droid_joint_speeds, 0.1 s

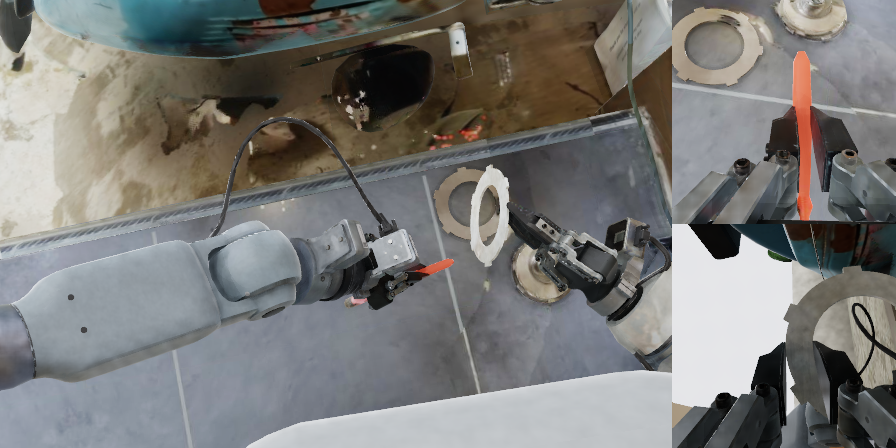R joints -97 43 9 89 108 -21 -62, 284 -186 321, 70 69 17, 4 20 -98, 19. L joints 23 -58 68 -89 -42 17 9, 264 -107 104, 1 -69 -73, -98 -17 14, 9. Camera 114 31 1194, 21 -3 -98, -15 -99 0

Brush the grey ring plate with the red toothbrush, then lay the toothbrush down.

[0.00, 0.00, 0.00, 0.00, 0.00, 0.00, 0.00, 1.00, 0.06, 0.27, -0.26, -0.01, -0.43, -0.44, 0.35, 0.95]
